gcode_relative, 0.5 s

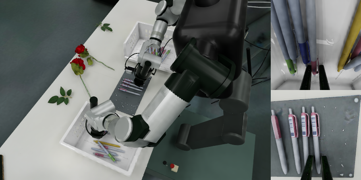R 257 -62 19, 21 -2 -98, -9 -100 0, 15. L 354 312 22, 17 2 -99, -11 99 0, 14. Camera 38 609 1007, 19 -52 -84, -94 -35 0

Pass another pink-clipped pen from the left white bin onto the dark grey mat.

T1 G91 G1 X-0.2 Y-0.3 Z4.1 A0.0 B0.0 C0.0 S14.4
T2 G91 G1 X0.1 Y0.6 Z8.8 A0.0 B0.0 C0.0 S0.0
